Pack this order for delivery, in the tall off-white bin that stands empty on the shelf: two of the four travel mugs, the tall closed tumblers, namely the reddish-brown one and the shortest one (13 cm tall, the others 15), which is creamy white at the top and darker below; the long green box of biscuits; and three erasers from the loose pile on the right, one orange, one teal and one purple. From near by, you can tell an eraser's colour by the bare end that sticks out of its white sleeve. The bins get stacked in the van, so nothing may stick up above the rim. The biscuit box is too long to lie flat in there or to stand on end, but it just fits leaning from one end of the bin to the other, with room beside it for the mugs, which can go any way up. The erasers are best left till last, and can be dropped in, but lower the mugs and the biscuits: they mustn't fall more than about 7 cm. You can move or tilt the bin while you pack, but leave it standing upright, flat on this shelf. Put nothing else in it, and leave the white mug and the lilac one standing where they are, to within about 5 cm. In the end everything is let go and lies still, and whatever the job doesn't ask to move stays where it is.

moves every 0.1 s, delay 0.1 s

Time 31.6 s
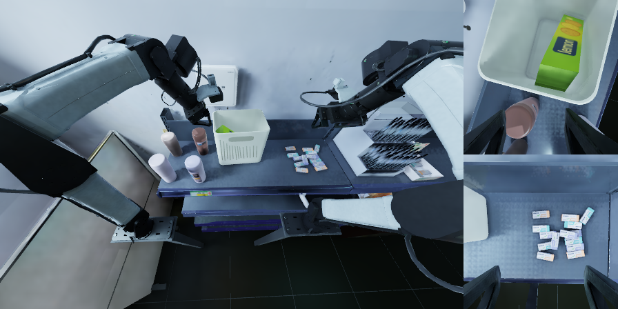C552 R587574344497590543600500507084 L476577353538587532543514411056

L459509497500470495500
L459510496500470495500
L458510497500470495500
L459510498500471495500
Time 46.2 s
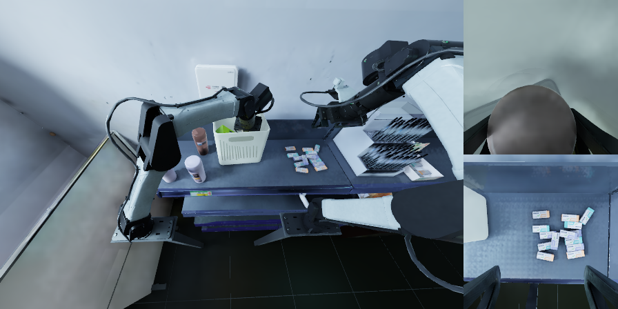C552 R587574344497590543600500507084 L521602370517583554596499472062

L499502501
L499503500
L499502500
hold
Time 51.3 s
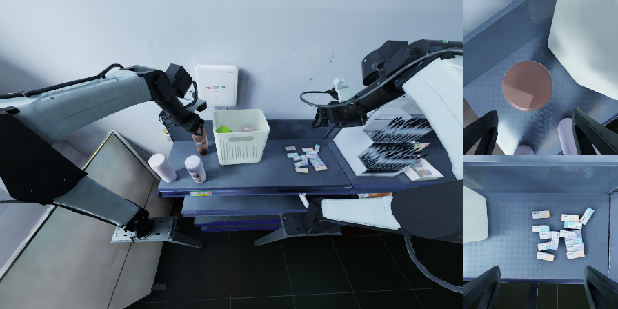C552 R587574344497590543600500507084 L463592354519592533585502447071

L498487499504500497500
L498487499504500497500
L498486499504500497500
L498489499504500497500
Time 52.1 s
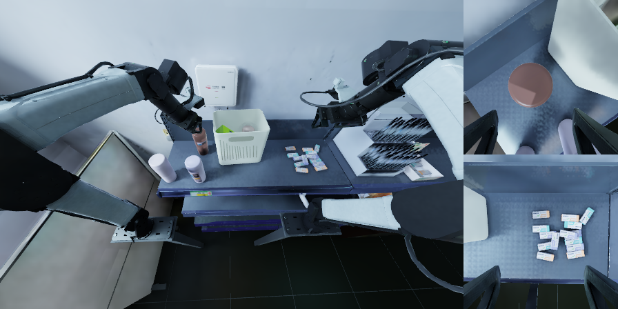C552 R587574344497590543600500507084 L463588354521590537585502447071

hold
hold
hold
L500511505500500500517
L501521510500500500517
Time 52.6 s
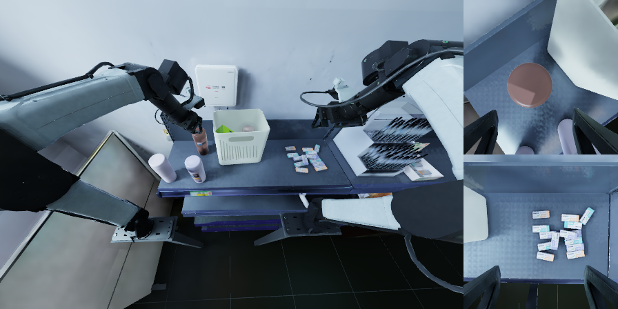C552 R587574344497590543600500507084 L463589355522590538585502447079

L501528511499500501508
L503529510
L503528508496500502500
L502522505496500502500
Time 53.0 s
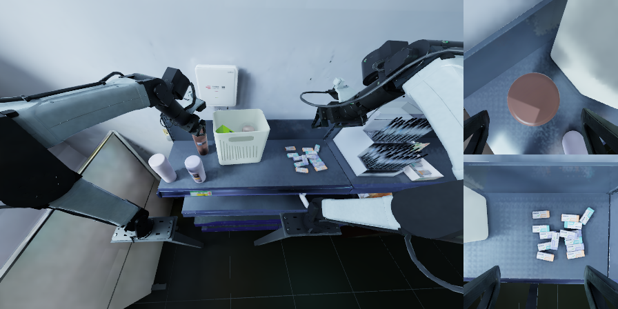C552 R587574344497590543600500507084 L464596358522589540585502447087

L501519505497500501500
L502517505
L501518504
L502518503497500501500
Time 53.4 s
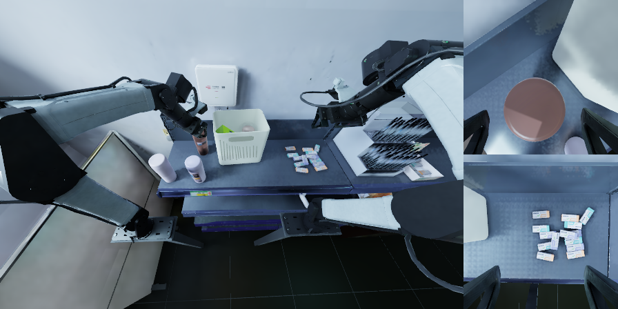C552 R587574344497590543600500507084 L464599360522589540585502447087

L502518504497500501500
L502517504497500501500
L501517503497500502500
L501514502497500501500
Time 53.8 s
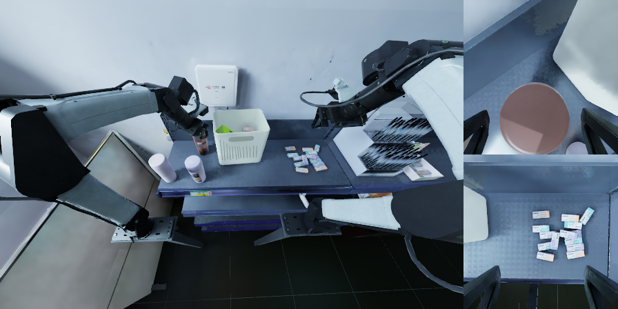C552 R587574344497590543600500507084 L464601361523589539585502447087

L500511501
L500510501
L500510500
L501509500
L501509500
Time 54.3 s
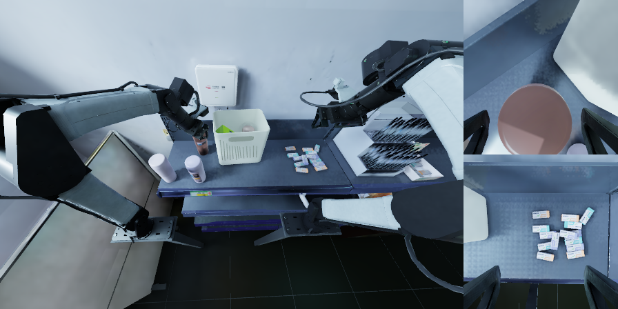C552 R587574344497590543600500507084 L464602361522589539585502447087

L501507501
L501504500
hold
hold
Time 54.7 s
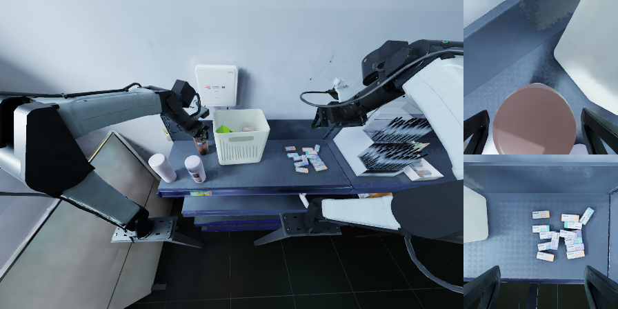C552 R587574344497590543600500507084 L464604361522590537585501447087

hold
R500500500500500500484 L500500500500500500460
R500500500500500500484 L500500500500500500460
R500500500500500500492 L500500500500500500478
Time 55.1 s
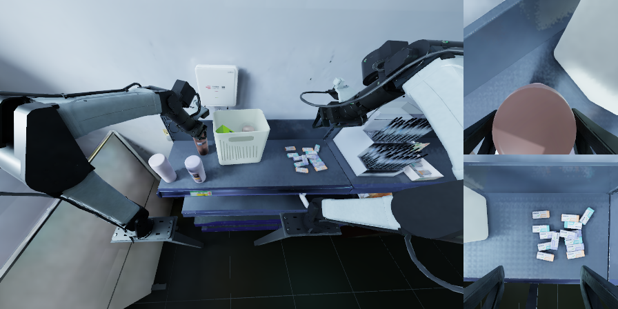C552 R587574344497590543600500507068 L464604361522590537585501447063

L500500500500500500482
L500500500500500500482
L500500500500500500482
R500509495499501500500 L501485502502500500490
R500518491497503500500 L502470503504500499490
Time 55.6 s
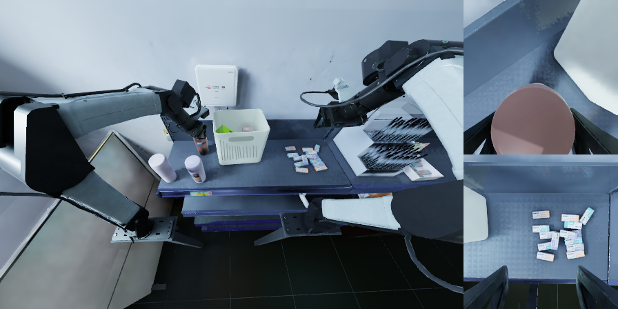C552 R587574344497590543600500507068 L464604361522590537585501447063

R499524488495504500500 L502459506506500498490
R500529484494506500500 L503447510510498496490
R500533481494507500500 L501441509510496496490
R499537478493508500500 L500438506510494496490
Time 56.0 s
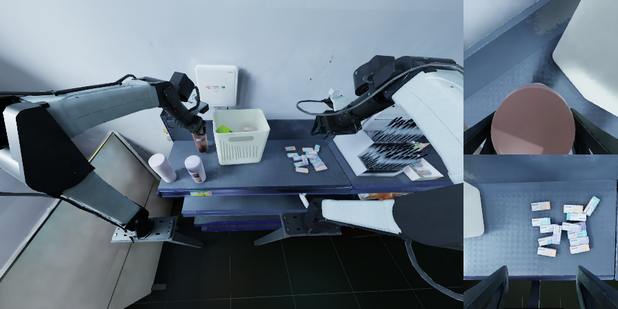C552 R586584340498593537600502502068 L464596361522590537585501447063

R499537479493508500500 L500433507513492495490
R499536480493508499500 L500432506514491494490
R500536480493508499500 L500431503514491495490
R500527485495507499500 L501441501513492495490
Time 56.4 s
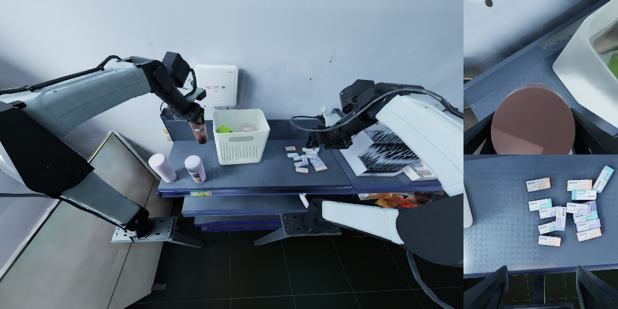C552 R586596333500596529600502495068 L465582363522587544588502453063

R502529487496507499500 L501442501513492495490
R503534488496506499500 L500441500511491495490
R504540485494506499500 L500437501512491495490
R506537490496505499500 L502437500511492493490
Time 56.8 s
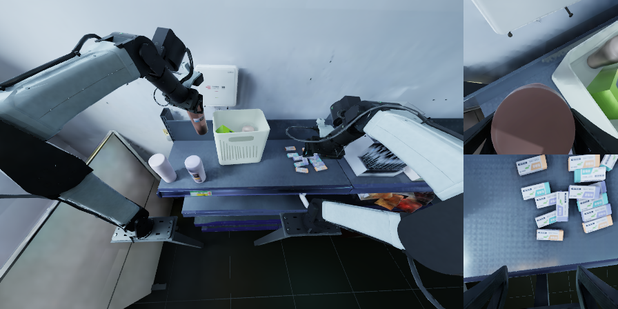C552 R586607330501597524599502490068 L466567364523582553591502458063

R508534495498503499500 L503444496509492493490
R510533497498502499500 L506446495508493493490
R508525495497502499500 L505461497506494495490
R504516493496500499500 L514466495504496492490
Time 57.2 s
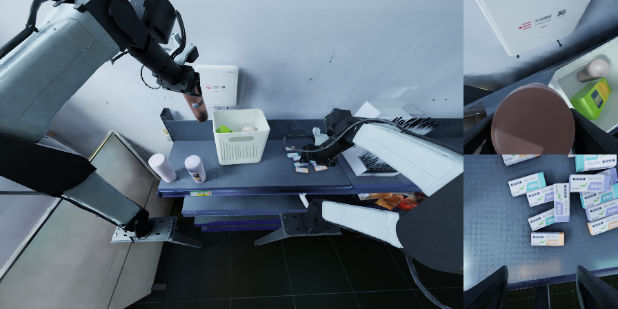C552 R588616331502597524599501486068 L467552362525577559592499462063

R502508495 L522469492501497490490
R503506496 L528467490501498488490
R503506496 L534476495500498485490
R503506496 L536487499499498485490
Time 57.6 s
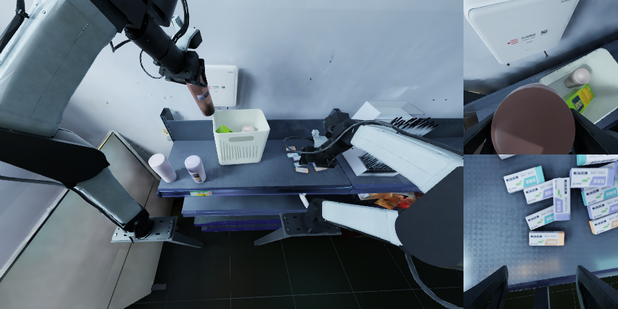C552 R588617330502597523599501487068 L475545360531575559592492463063

R502505496 L536495501498498485490
R502503498 L532496502498498487490
R501502499 L525497500498498489490
L520500501497498491490
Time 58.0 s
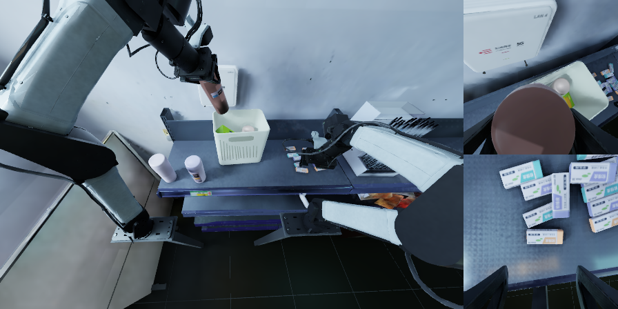C552 R589618329503598522599500487068 L485546362539572558591480464063

L517501501498498492490
L515502500498498494490
L513503499498499495490
L512502499498499495490
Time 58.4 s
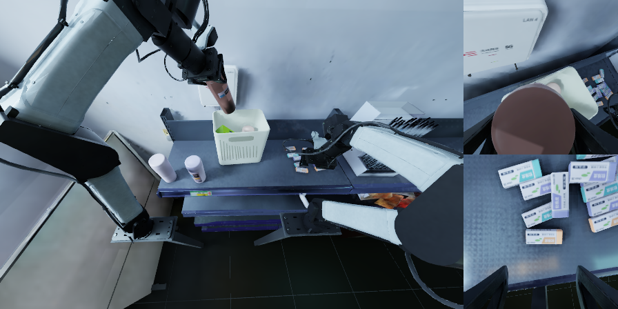C552 R589618329503598522599500487068 L489547363542570558590475465063

L511502500498499495490
L512502500498499495490
L511502499498500496490
L508501498498500497490
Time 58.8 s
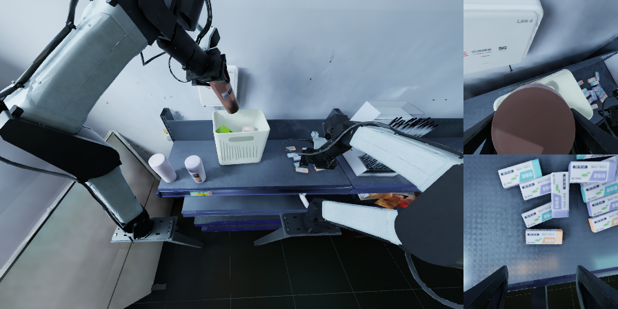C552 R589618329503598522599500487068 L491548364544569557589471466063

L506500498
L505499498
L504498498
L504497498
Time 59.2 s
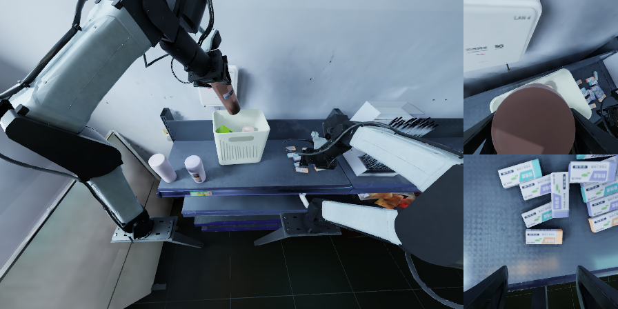C552 R589618329503598522599500487068 L492549364545569556589470466063

L503497498
L502497499
L501498500
L500498500
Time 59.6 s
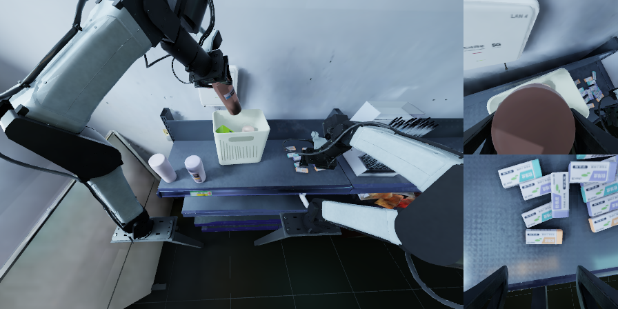C552 R589618329503598522599500487068 L493548364545569556589469467063

hold
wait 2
R502511502 L503514501499500505490
R503522504 L505529503498500510490
R503521501 L505530504498500510490
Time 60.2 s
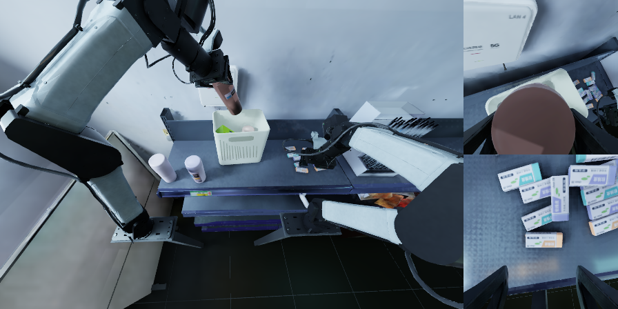C552 R589621331503597524599500486068 L495550363545570555589470466063

R502523500 L504538508497499512490
R502525504 L504541509497499514490
R501521502 L502534508498499512490
R501520500 L503537508498499513490
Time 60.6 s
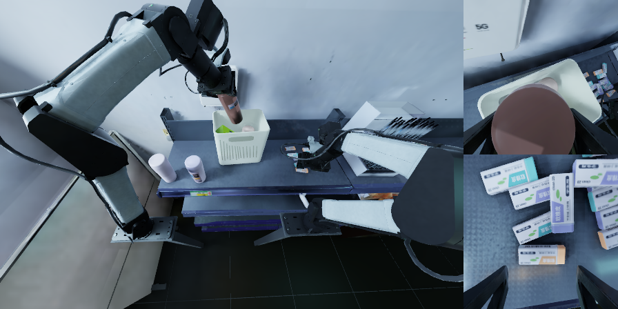C552 R590630332503597522599500486068 L498561364538577551591476467063

R501520503 L502539509498499514490
R500516502 L501532508499499512490
R499509498 L501537509498499512490
L501540509499499513490
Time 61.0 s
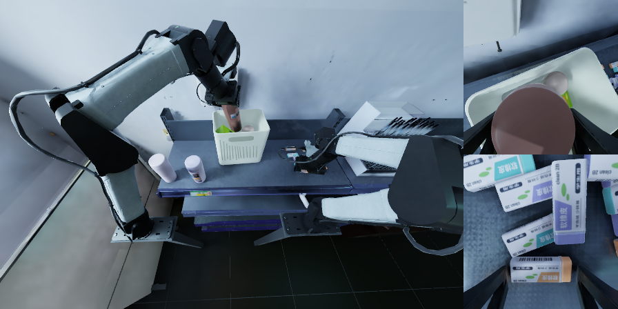C552 R590635332503598522599500486068 L500571365531582548593483468063

L500532508499499511490
L501537507498500512490
L501536507498499511490
L499532506499499511490
